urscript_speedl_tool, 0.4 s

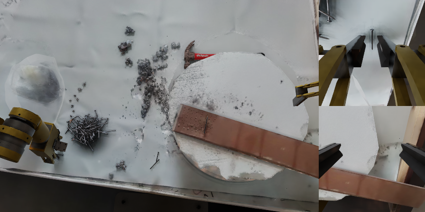R 416 731 284, -1 100 0, 100 1 -7, 91. L -414 873 175, -24 97 -2, -15 -6 -99, 21. Camera 896, -5 93 37, 100 6 0

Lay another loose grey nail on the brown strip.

speedl(in_tool([0.000, 0.000, 0.000, 0.00, 0.00, 0.00]), a=5) # right
rq_move(0) # right
speedl(in_tool([0.001, 0.000, 0.000, 0.00, -0.01, 0.02]), a=5) # left
rq_move(200) # left
